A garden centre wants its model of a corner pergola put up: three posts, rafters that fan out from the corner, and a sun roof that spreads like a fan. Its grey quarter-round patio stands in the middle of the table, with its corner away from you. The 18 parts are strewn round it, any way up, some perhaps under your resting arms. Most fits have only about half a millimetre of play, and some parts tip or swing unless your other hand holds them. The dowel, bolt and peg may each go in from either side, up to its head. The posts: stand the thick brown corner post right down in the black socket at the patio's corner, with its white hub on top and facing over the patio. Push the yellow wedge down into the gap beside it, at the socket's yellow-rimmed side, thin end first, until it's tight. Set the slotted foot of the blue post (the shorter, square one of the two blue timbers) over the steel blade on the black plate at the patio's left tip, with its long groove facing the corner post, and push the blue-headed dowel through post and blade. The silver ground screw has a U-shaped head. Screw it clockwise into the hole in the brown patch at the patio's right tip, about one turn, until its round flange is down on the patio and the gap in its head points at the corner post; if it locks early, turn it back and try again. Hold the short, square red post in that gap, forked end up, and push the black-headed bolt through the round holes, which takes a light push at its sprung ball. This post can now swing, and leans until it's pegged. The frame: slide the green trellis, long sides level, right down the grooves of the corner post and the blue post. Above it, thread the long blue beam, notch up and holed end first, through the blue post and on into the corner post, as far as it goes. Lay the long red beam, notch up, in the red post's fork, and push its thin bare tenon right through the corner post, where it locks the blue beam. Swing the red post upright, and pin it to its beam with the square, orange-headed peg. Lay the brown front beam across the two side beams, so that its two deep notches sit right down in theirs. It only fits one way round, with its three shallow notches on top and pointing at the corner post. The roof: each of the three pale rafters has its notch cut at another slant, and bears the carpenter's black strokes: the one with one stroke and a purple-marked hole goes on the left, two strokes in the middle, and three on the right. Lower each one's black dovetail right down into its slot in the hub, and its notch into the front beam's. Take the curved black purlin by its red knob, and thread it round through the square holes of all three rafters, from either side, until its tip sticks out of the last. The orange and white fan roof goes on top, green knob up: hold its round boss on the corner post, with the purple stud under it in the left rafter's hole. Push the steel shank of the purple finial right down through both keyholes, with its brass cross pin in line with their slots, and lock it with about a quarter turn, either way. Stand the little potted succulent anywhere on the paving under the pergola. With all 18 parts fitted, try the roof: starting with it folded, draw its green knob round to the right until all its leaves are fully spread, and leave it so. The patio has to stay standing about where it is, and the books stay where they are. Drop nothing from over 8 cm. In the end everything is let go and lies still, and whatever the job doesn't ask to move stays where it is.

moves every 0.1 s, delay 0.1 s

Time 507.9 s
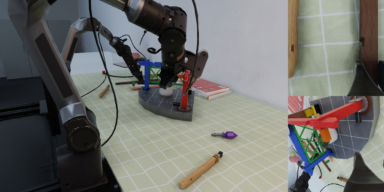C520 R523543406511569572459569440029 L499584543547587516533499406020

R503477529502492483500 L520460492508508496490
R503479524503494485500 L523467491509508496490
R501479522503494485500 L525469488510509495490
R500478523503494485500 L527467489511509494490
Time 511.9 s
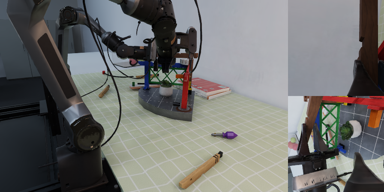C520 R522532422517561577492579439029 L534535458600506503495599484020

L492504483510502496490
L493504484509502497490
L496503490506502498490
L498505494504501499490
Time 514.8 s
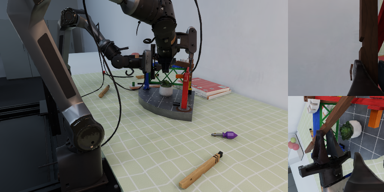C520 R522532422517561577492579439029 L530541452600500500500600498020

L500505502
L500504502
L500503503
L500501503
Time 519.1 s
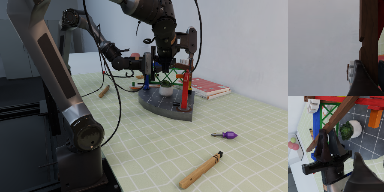C520 R522532422517561577492579439029 L530543452600500500500600499020

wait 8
L500501500
L500503500
L500504500
L500505500
L500505500
L500504500
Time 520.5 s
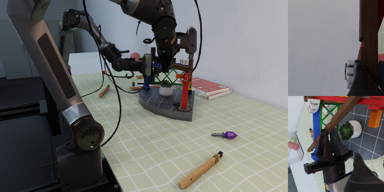C520 R522532422517561577492579439029 L530544453600500500500600500020

L500505499
L500505499
L500505499
L500506498
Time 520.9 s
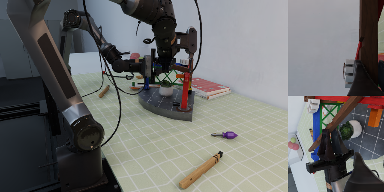C520 R522532422517561577492579439029 L530545453600500500500600500020

L500507498
L500508498
L500508498
L500507498
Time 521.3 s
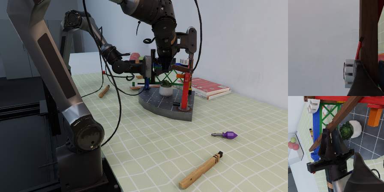C520 R522532422517561577492579439029 L530546453600498501502600500020

L500507498499501503490
L500507498499501503490
L499507498499501503490
L500507498499501503490
L500507498499501503490
L500507498499501503490
L500507498499501503490
L500507498499501503490
L499507498499501503490
L500507499
L500506499
L499506498
L499505498
L499504498
L499504497
L498504497
L498503497
L499503498
L499503498
L499503499
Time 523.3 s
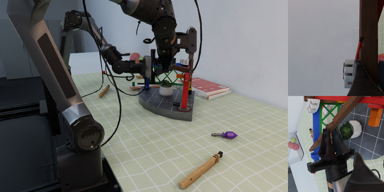C520 R522532422517561577492579439029 L530546453600499500501600500020

L500503500
L500503500
L499503499
L499504498
L499504498
L499503499
L499503499
L499503499
L499503499
L499503499
L500503499
L500503499
L500503499
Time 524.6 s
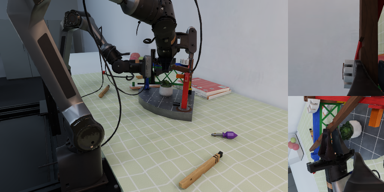C520 R522532422517561577492579439029 L530546453600499500501600499020

L500503499
L500503500
L499502499
L499502499
L499502499
L498502500
L498502501
L499502502
L500501503
L500501503
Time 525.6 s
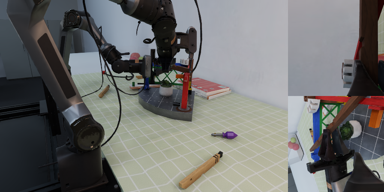C520 R522532422517561577492579439029 L530546453600500500500600498020

L501501502
L502501502
L502501501
L502501501
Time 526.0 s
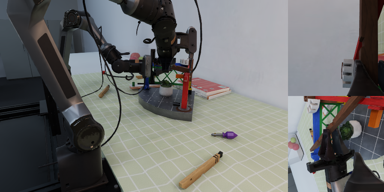C520 R522532422517561577492579439029 L530546453600500500500600497020

L503501500
L503501500
L503501499
L503501498
L503501497
L503501497
L502501497
L502501497
L501501497
L500501497
L501501498
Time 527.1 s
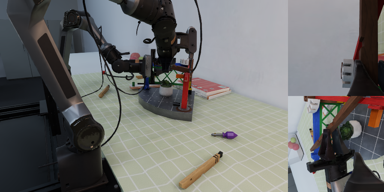C520 R522532422517561577492579439029 L530546453600501500499600497020

L501501499
L501501500
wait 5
L501499500
L501497501
L501495501
L501493500
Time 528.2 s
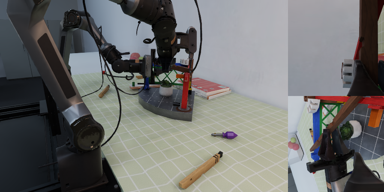C520 R522532422517561577492579439029 L530546453600501500499600498020

L501492500
L501490500
L500491500
L500491500
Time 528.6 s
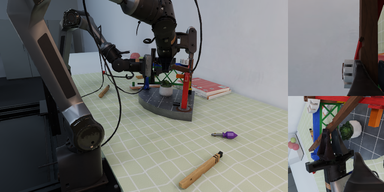C520 R522532422517561577492579439029 L530545453600502500498600499020

L501492500
L501492500
L500492500
L500492500
L500492500
L500492500
L500492500
L501492501
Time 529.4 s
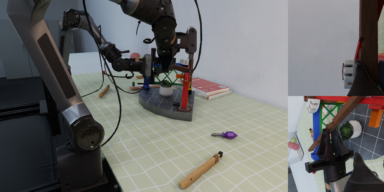C520 R522532422517561577492579439029 L530545453600502500498600500020

L501493501
L501494501
L500494501
L500493501
L501493501
L501494501
L500494501
L500494501
L501493501
L501494501
L500496501
L500499500
L500502500
L500504500
L500506501
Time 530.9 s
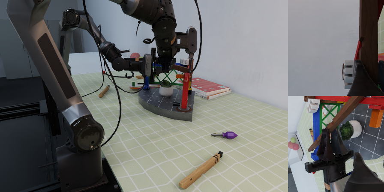C520 R522532422517561577492579439029 L530545452600503499497600500020

L500508501
L500508500
L499507500
L499507500
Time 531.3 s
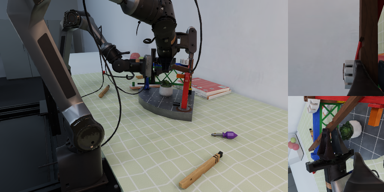C520 R522532422517561577492579439029 L530545453600501500499600500020

L499507501
L499507501
L499507501
L499507501
L499507501
L499506500
L499506500
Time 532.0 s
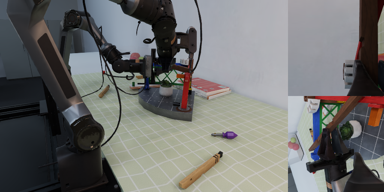C520 R522532422517561577492579439029 L530546453600500500500600500020

L500506500
L500506501
L499506500
L499506500
L500506500
L500506501
L500506501
L499506501
L499506500
L500506500
L500506500
L499506500
L499506500
L500506501
L500506501
L500506501
L499506500
L499506500
L500506500
L500506501
L499505500
L499505499
L498504499
L498504499
L498503498
L497503498
L497503498
L497502498
L497502499
L497502501499501501490
L497502501
L498502502499502501490
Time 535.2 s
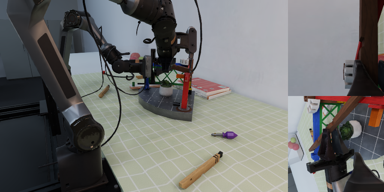C520 R522532422517561577492579439029 L530546452600499500501600500020

L498502501
L499502502
L500502502
L500502502
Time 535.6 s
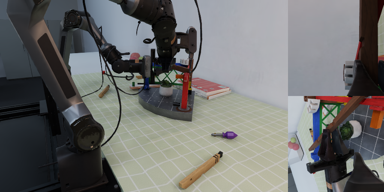C520 R522532422517561577492579439029 L530546452600499498501600500020

L501503502
L501503502
L502503501
L502503500499499501490
L503502500499498501490
L503502500
L503502500499497501490
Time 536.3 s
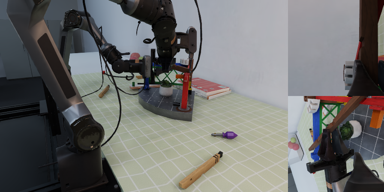C520 R522532422517561577492579439029 L530546452600499498501600500020

L503502500499497501490
L502502499499497501490
L502502499
L501502499
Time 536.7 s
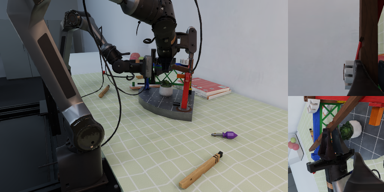C520 R522532422517561577492579439029 L530546452600499501501600500020

L501502498
L501502498
L500502498
L500501498
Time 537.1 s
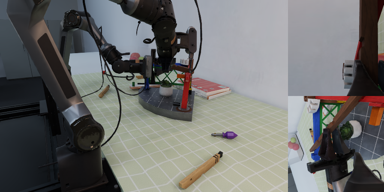C520 R522532422517561577492579439029 L530546452600500501500600499020

L499501498
L499501500
L500502501
L500502502500501501490
L499502502
L499502501
L499502500
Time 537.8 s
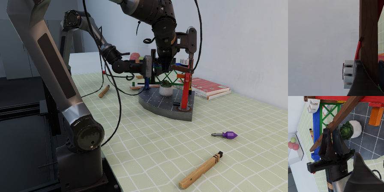C520 R522532422517561577492579439029 L530546452600500501500600499020

L499502500
L499502500
L499502500
L499502500
L499502500
L499502500
L499502500
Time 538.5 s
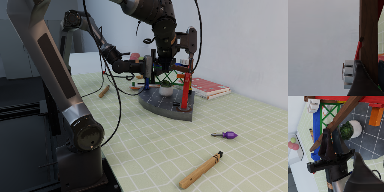C520 R522532422517561577492579439029 L530546452600500501500600499020

hold
hold
hold
hold
L499501499
hold
hold
L500501500
L501501501
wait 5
L500501499
L499501498
L499500498
L498500498
L498500500501501500490
L498501502
L499500502500502500490
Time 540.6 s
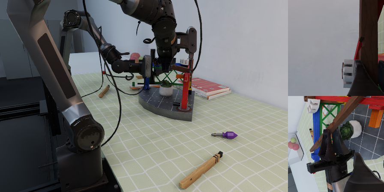C520 R522532422517561577492579439029 L530546452600500500500600499020

L499500501
hold
L499501501
L500501501500501500490
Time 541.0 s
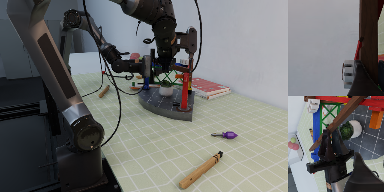C520 R522532422517561577492579439029 L530546453600500499500600499020

L501501502
L501501502
L502501501
L502501501
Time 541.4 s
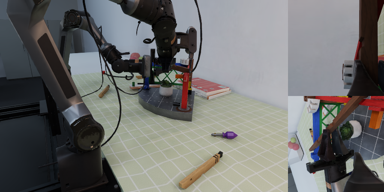C520 R522532422517561577492579439029 L530546453600500498500600499020

L503501501
L503501500
L503501499500499500490
L504501499
L505500499500498500490
L504501498
L504501498500497500490
L503501498500497500490
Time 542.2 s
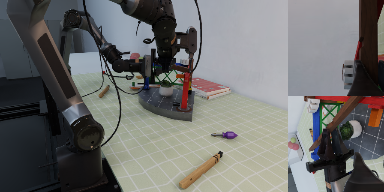C520 R522532422517561577492579439029 L530546453600501499499600499020

L503501498500497500490
L502501498
L502501498
L501501498
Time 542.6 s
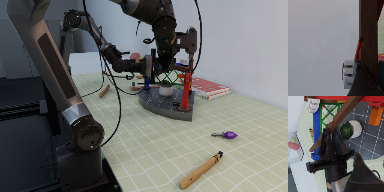C520 R522532422517561577492579439029 L530546452600501501499600499020

L501501498500498499490
L500501498
L500501498
L499501498
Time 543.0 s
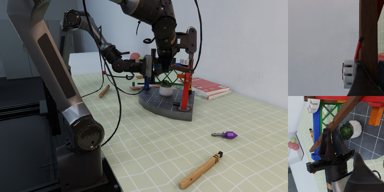C520 R522532422517561577492579439029 L530546452600501501499600499020

L499501499500500499490
L499501500
L500501501
L500502502500501499490
L499502502
L499502501
